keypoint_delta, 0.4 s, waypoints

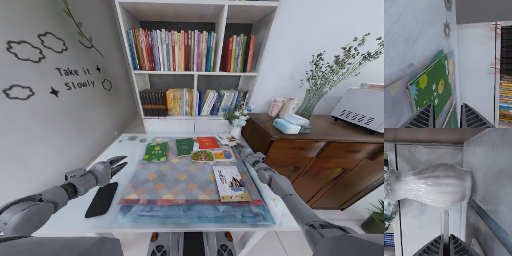R 389 545 713, -13 10 99, 1 99 -10, 4. L -365 459 432, 16 37 91, 7 -93 37, 30. Base. Camera 609, 1 49 87, 100 -2 0

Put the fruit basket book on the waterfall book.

R494468461500505499500496500 L500499500499506498500498501 B500500500
